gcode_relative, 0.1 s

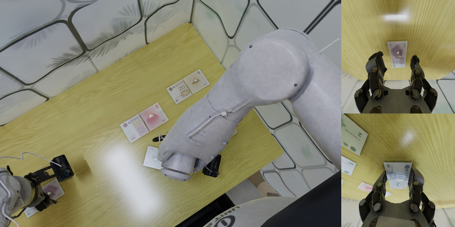R 257 -10 17, 0 0 -100, -70 71 0, 60. L 394 371 50, -1 0 -100, -100 0 1, 67. Camera 224 33 912, 20 -12 -97, -53 -85 0

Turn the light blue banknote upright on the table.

T1 G91 G1 X2.5 Y2.4 Z5.6 A0.0 B-0.2 C-6.7 S53.8
T2 G91 G1 X-0.3 Y-0.1 Z5.9 A0.0 B0.0 C0.0 S68.0
